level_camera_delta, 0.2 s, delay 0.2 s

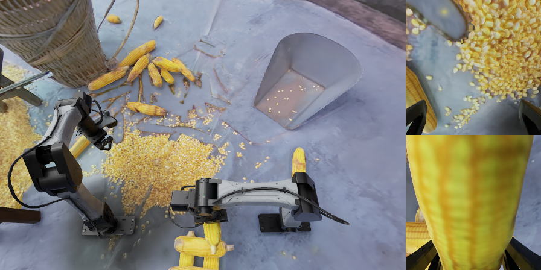R 40 784 116, 10 99 -12, 99 -8 12, 57. L -426 817 431, 0 100 0, 79 0 -61, 97. Camera 930, 1 87 50, 100 -1 0

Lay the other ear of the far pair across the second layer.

R461496442499520500459 L425500507496490504501
